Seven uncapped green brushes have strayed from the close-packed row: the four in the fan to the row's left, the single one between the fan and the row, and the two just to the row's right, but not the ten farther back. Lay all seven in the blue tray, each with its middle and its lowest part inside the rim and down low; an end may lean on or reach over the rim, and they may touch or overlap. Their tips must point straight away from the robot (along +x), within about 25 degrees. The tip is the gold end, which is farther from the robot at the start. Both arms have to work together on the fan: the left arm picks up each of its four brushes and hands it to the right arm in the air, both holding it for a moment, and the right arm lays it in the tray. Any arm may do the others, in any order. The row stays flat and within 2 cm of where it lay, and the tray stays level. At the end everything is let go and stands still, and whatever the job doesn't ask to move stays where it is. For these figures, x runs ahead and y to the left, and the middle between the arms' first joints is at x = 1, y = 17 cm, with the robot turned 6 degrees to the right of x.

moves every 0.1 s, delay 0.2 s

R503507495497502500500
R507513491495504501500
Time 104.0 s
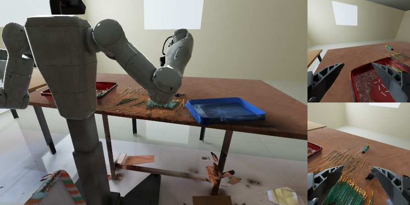C525 R524548496483555581597494524080e511545377 L323551523548526584587500450079e332573413

R514527481489509501500
R520538474485513502500
R522544469483514502500e499477479
R523547467482515502500e507454474
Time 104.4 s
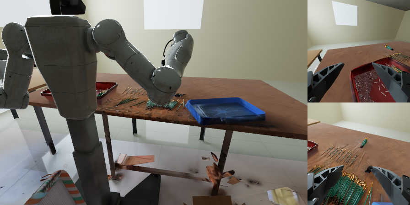C525 R530558490492566574599498513080e511541374 L323551523548526584587500450079e332573413

R524551463479515502500
R524552462478515502500
R523549465480514502500
R522547466481513501500
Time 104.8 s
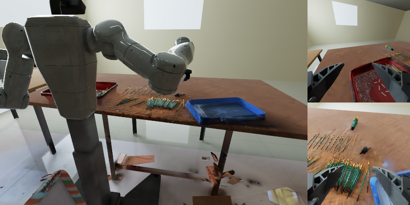C525 R539576477504583556600502490080e514528368 L323551523548526584587500450079e332573413

R516534474486510501500
R509524482490506501500
R504512491495503501500
R501505496
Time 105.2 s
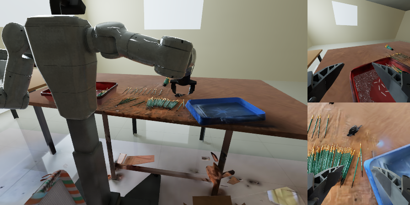C525 R546589468510592538597500476080e518519369 L323551523548526584587500450079e332573413

R500501498
hold
hold
hold
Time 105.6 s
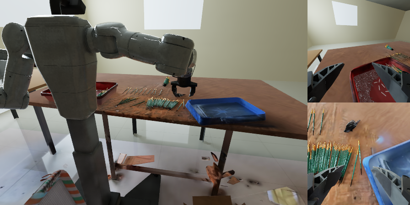C525 R547590467509593537597500475080e518518370 L323551523548526584587500450079e332573413

hold
R497505498499503500460
R494511497498506500460
R489520497498509501460
R487526497498511501466
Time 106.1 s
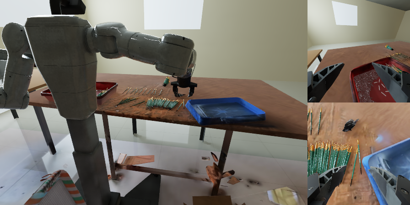C525 R546592466511593535595499470048e518519370 L323551523548526584587500450079e332573413

R489521500499508501478
R493515502500504501491e505495506
R498507503e505492505
R500504498
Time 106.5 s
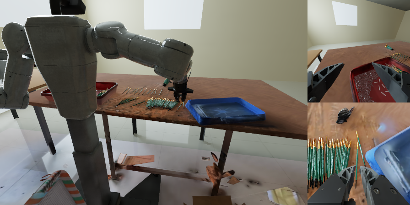C525 R542600466514594532591500459015e518521371 L323551523548526584587500450079e332573413

hold
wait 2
R501504502 L509502498497502500500
R502508503 L517504497494505501500
R501513504 L536508493489511503500
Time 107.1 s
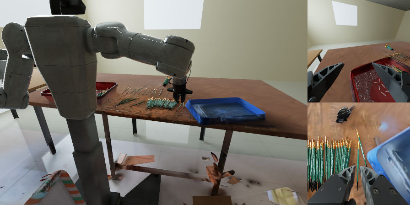C525 R543602466515594532591500459015e519519372 L324551523549527583586499450079e330572412

R502514505 L550511490485514503500e467479491
R501511504 L559513489482517503500e460474496
R500508503 L561518487480518504500
R500506503 L562516487481518504500
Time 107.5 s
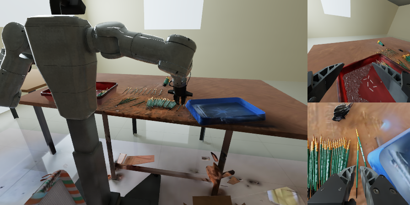C525 R544606467515594531591499459015e521519375 L342554520561543566576490436079e321566412

R500505502 L563513487481518504500e449451523
R499503500499499501485 L562512487481518504500e436424531
R498503498499499501485 L563521483477519506500e444415548
R500503497499500500495 L566526480478517507500e463425560
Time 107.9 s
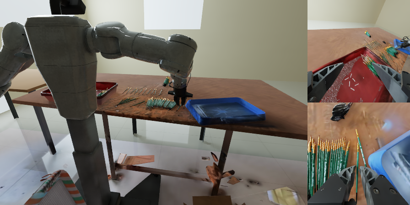C525 R543607469514594532591500459005e522519376 L365557516572557539561476424079e305551422

R500504497 L563525481482513508500e485447563
R501497496 L557522480491503510500
R501491496 L558519479497496511500e509500537
R505477497 L563520471502492512500
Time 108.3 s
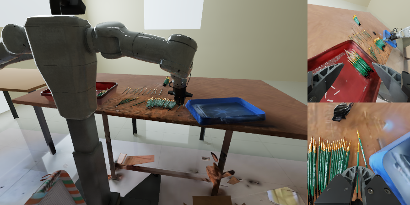C525 R544607468514594531591500459004e522519376 L389565511571568515552462424079e295532439

R508466499 L567521467504489513500e532537542
R521465496501496498496 L573521463505487514500e548546555
R532468492500493496496 L578523458506486516500e570551568
R548480483499491495496 L582525452506485519500e596554576
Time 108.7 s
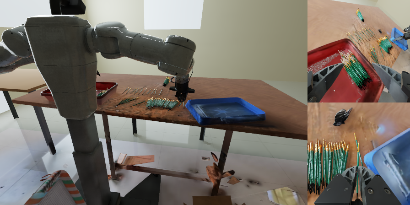C525 R548597467514594531593499463004e521518374 L406571507562574525565470430079e302538451

R558490478498488494496 L584527446506484521500e614530592
R565497473498488494496 L583528443506485522500e628473615
R567499473497487493496e507492510 L576529443506487523500e645411617
R562505475497489494496e509500515 L551535459508490523500e630405587
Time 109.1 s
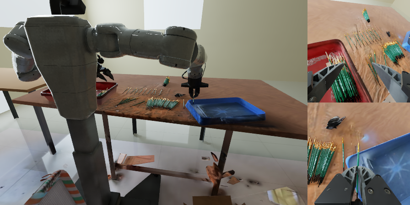C525 R569591460516593534597491479004e522512374 L432576498549579538580478444079e327544472

R556508480499490496496 L529540479511491522500e611419550
R544519484499493497496 L509532498510495514500e565450519
R535528485498496497496 L501518506505499505500
R520530490e507513517 L498508504
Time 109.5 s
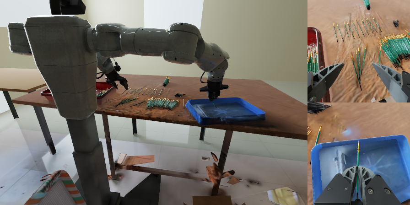C525 R593594452518592535598483494004e525511380 L448588486527584547588499452079e360525495

R512527494e504516513 L500502500e507482503
R503516503 Le509475503
R501507504 L500498503
R500503503
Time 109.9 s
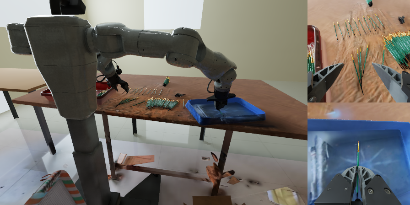C525 R598605448518593533598482496004e527514386 L448590487526584547588499452079e365519496

R500501502 Le503494500
Re499505499 Le503492501
Re499505499
hold
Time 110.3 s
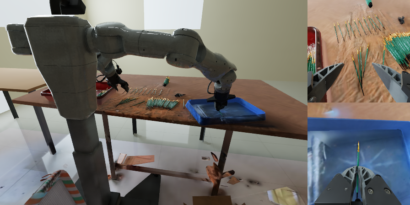C525 R599606449519592533598481497004e527515387 L448590487526584548588500452079e366516496

hold
hold
hold
hold
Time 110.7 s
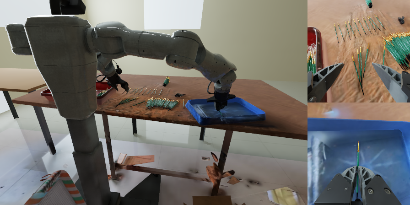C525 R599606449519592534598481496004e527516387 L448590487526584548588500452079e366515496

hold
hold
R499500500500500501514 L499502500500498500460
R499501500500500501510 L499504500499496500460
R499494500500500500508 L497508499497492501460e512490499
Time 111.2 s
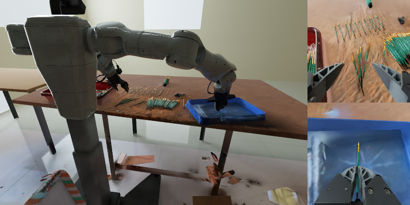C525 R599606449518592534598482496006e527516386 L448590487526584548588500453066e367514496

R497488501 L496511498496489502468e516488499
R494475506e494507487 L496510502498489502481
R490467510501501500500e492508485 L495512501497488502493
R477465523504502502500 L495514499496488501500e513497498
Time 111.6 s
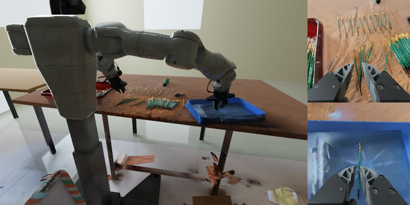C525 R596602448517594531598483497014e526516384 L446594487518586547594500466016e371512496

R467469528503502503500 L497513498496488501500e515493498
R452480534502502504500 L498511504499492501500
R444490538502503505500 L499512505499495501500
R439495541503503506500 L499510503e508492498
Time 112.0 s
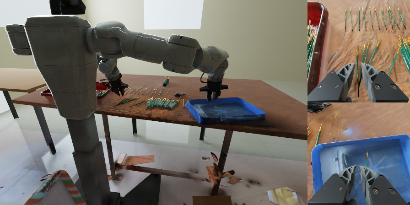C525 R582592457514594532599488492014e524519380 L445599487509589545598500481016e376512495

R440496540502503506500 L500507501e510485498
R450503535502503504500 L500501504
R460512526500501503500 L499501503
R476521515
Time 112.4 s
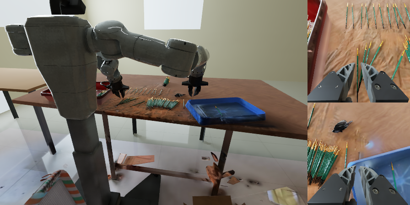C525 R558591473507593535599498486014e524520380 L445602487508589544599500483016e378509495

R488522511 Le507486498
R497517507 Le508484497
R502512504e505491507 L500498503
R505505502e503491505
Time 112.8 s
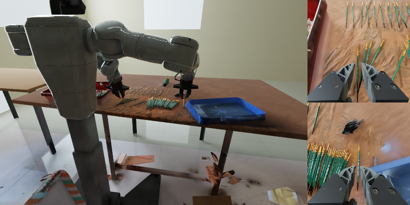C525 R550600477504594533599500486014e526519383 L445602488508589545599500483016e379507495

R505501499
R504498501
R504497502
R504498502
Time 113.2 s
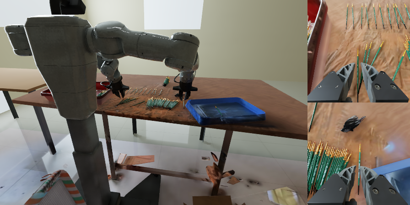C525 R550602477504594533599500486014e526517385 L445602488508589544599500483016e380506494

R504498502
R503498501
R502499501
hold
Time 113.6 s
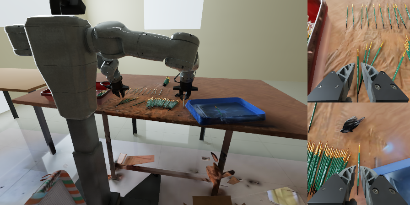C525 R551601478505594534599500486014e526517385 L445602488508589544599500483016e380505494

hold
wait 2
R500504501
R501508502
R501512503
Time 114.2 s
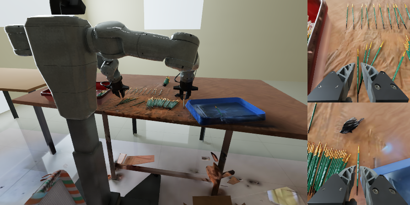C525 R551601478505594534599500486014e527517386 L445602488508589544599500483016e380505494

R501514504
R501511504
R501508502
R501505502
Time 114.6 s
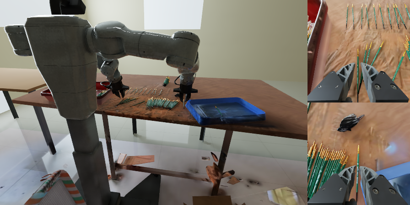C525 R552606479505594534599500486014e528516388 L445602488508589544599500483016e380505494

R500504502
R500503500500501500486
R499503498499501501486
R500501497499501500495
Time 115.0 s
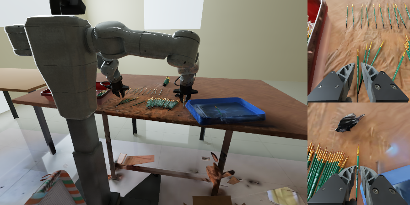C525 R552607481505594535599500486005e528516390 L445602488508589544599500483016e380505494

R500501497
R499496497
R498490498
R498476501
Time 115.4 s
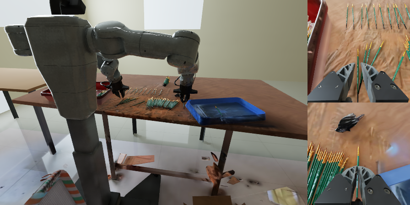C525 R552607480506594534599499485004e528516389 L445602488508589544599500483016e380505494

R498465503
R509464498502499499497
R519467490501498497497
R535480475500498495497
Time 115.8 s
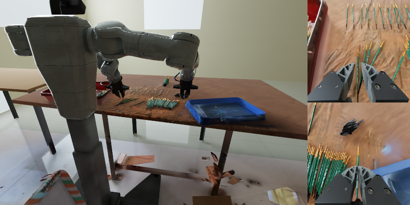C525 R552596479506594534599499486004e527516385 L445602488508589544599500483016e380505494

R547489468500497494497
R554498459499497494497
R556499458498497494497
R553505459498498494497e497506495
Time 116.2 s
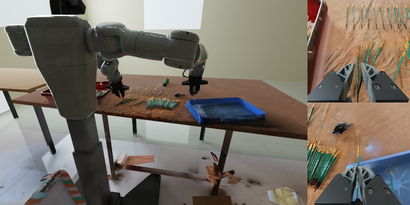C525 R569590469511593535599491492004e525515381 L445602488508589544599500483016e380505494

R549510463499499495497e498512498
R536519475501500498497
R528526480500500498497
R516528488
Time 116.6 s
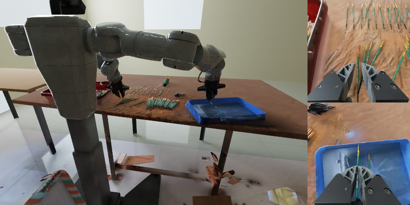C525 R589594454517592534599484495004e524516380 L445602488508589544599500483016e380505494

R509527492e502512508
R504518497e500512505
R501509502
R500502502
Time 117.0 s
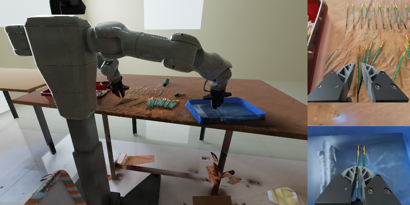C525 R594605450518593533598482496004e525518382 L445602488508589544599500483016e380505494

hold
hold
hold
R500500501500500500514 L500504502
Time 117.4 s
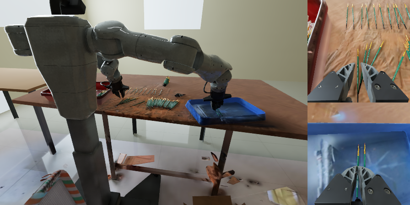C525 R594605451518593533598483496004e525519383 L445602488508589544599500483016e380506494

R500500501500500500511 L501507504
R499496500500500500507 L501512506
R498492500 L501514506
R496482500 L500512505
R495474500 L500508503
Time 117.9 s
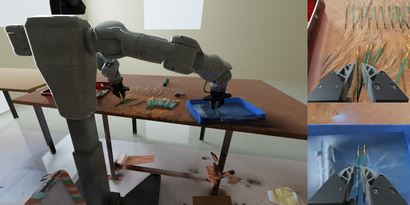C525 R594604451518593533598482496014e525519382 L445606490508589545599500483016e381507494

R489470504501500503500 L501505502
R482471507502501505500 L501505502
R472477512503503509508e495507493 L501503501500500500485
R464484516504503513508e496509496 L499503500500500500485
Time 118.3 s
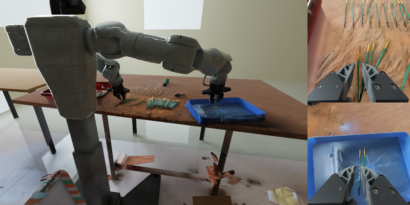C525 R589593452514593534599487495014e524519379 L446608491508589545599500483016e381509494

R459487524506504515505 L498502499
R456490524505505517500 L498502499
R454492524505504517500 L498498499
R454493523505504517500 L498494499
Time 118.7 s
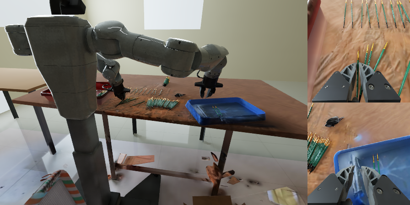C525 R572587460496592539599509488021e522521378 L446608491508589545599499483004e381508494

R454493522505504518500 L505484502499500498497
R454493522505504518500 L513476505498501494497
R454493523505504517500e503484498 L528472509496502486497
R455496519503504516500 L538472511495503481497
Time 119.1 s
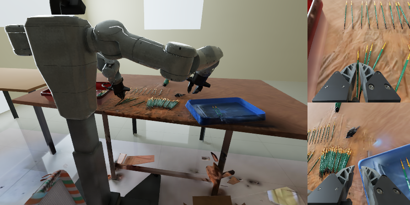C525 R553584469475585547592536483021e522522378 L447603491511589543598496482004e377507495

R455497517502504516500 L549474515493504475497
R453497518503504517500 L557478516491505471497e469530504
R453497518503503518500 L558480519490504470497e473540500
R453495519504503518500 L558481517490503470497
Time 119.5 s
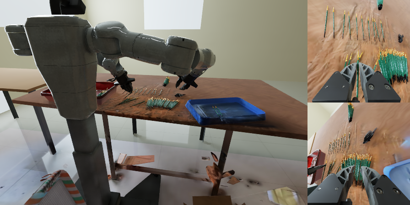C525 R535581478460574554579558480021e523520377 L467592497544583533589461477004e369511496

R454495521504504517500 L558480518490503470497
R453494521504504517500e502495503 L557481519490504470497
R458495518504503515500e504491504 L550484520491503474497e508540488
R462500513502502513500 L544487517492503478497e515538487
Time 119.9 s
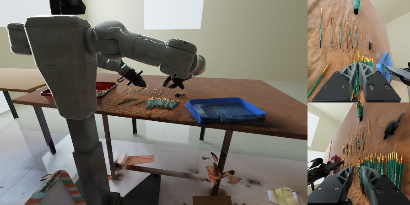C525 R516577488446556563559578481021e523521378 L492583503579558518561424479004e364525495

R473501509501502510500 L532490512494501484497
R482500505500501506500 L520495510497500490497
R492500503 L509497504499500495497
R496500501 L502500502
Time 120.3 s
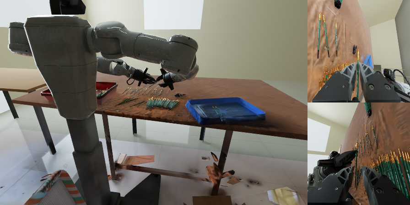C525 R505576492441547565547586481021e524519379 L506579507592539511540410483004e368536491

hold
L500499502
L500499502
L500499502
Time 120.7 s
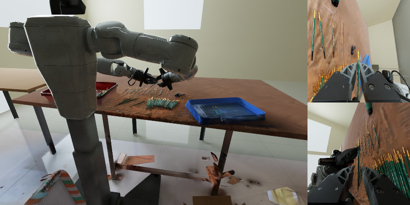C525 R504576492440547565547586481021e524519380 L507579508592538512539409484004e369537490

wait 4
R496503504
R493507508
R489508509
R489508509
R493505505500499500479
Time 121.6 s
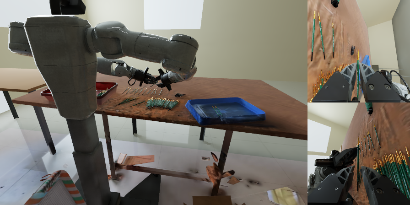C525 R502578494441547566546586481021e525519381 L507579508592538512539409484004e369537490

R497502501500499500479
R500500500500500500490
hold
hold
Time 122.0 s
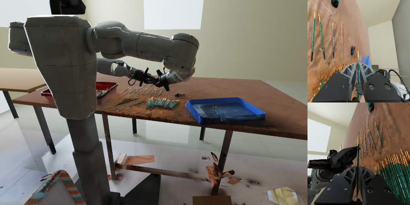C525 R500580496440547565546586481004e526518383 L507579508592538512539409484004e369537490

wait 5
L500500500500500500514
L500500500500500500511
R508501496499499497496 L494501498501500504508
R515502491499498494496 L488503496503501507500
R531504482497497488496 L477504493508501512500
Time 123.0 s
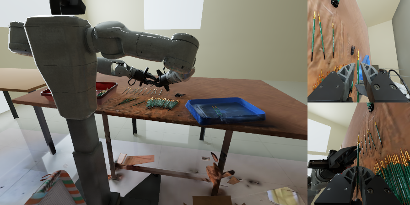C525 R500580495440548564548586481004e525518383 L506580508591540512541410484014e368536491

R543506474496496484496 L467509491511501518500
R557505468496496479496 L463508487512501520500
R564507463495495475496 L461508487513501521500e490480507
R567506462495495475496 L460509486513502522500e494482505
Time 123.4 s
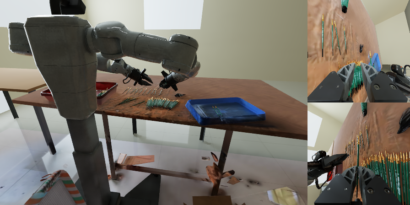C525 R517583485450564558568570481004e523518379 L493583505579558518561425473014e364529494

R566506462494495475496 L461508486513502521500
R566508460493495475496 L461508487513502521500
R565508460494494475496 L460509487513502522500
R565508459494494475496e494501491 L461509486513502522500
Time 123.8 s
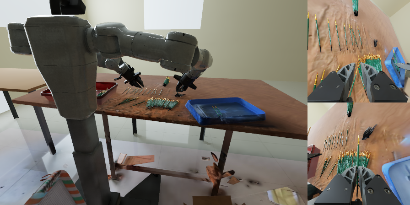C525 R545586470474583549591538484004e521516374 L476588500557577529580454461014e363521496

R565508458493495475496e493507490 L461509486513502521500e516488500
R560509465496495477496 L465512489512501519500e517493499
R557513466496495479496 L470515490509501517500
R546523469495497484496 L483519496506501511500
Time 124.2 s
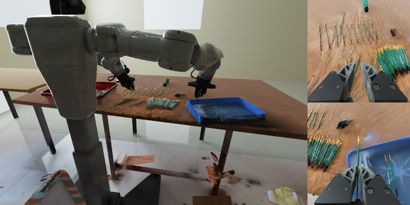C525 R572589454503591541600501492004e520515372 L460593495533584542589488456014e368515496

R536532474496498489496e499519503 L493522501503501505500
R521534484498499495496e500524506 L497519502
R510530495 L499514501e509496499
R504520499 L501506500e509491499
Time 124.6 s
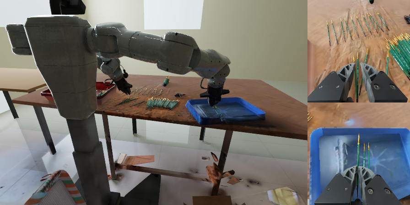C525 R588600444518591537598482496004e519518372 L455600494524585547589500454014e373515496

R502512499 L500501503
R500505501
R500502501e499506501
Re499506500
